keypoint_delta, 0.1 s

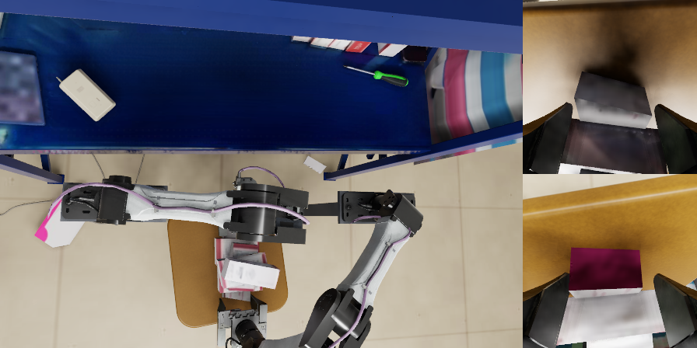R 192 1086 -245, -12 97 23, -99 -11 -4, 87. L 191 1081 -34, -9 100 1, 99 9 5, 87. Camera 849, 24 96 11, 97 -24 0

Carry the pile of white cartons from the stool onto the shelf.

R498507505503498500503500503 L501506497497501499497499502
